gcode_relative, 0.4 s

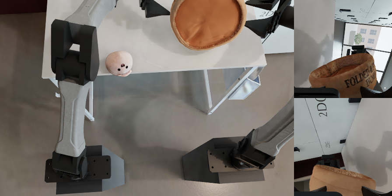R 420 -295 157, 64 71 -28, -25 -15 -96, 74. L 468 -63 160, 0 -97 -24, 10 -24 96, 74. Camera -35 38 789, 31 -1 -95, -6 -100 0

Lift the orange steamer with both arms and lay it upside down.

T1 G91 G1 X-12.8 Y-31.5 Z-8.1 A-3.2 B18.2 C-7.0 S73.8
T2 G91 G1 X-13.0 Y-32.1 Z-17.2 A6.6 B17.1 C6.3 S73.5
